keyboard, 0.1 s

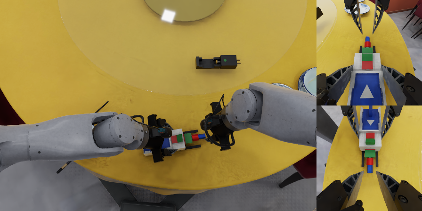R 149 877 198, -33 94 -5, -15 0 99, 30. L 44 903 181, 64 76 10, 15 0 -99, 62. Camera 940, 0 95 31, 100 0 0

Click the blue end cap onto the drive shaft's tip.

R> d2 r6 L> x12
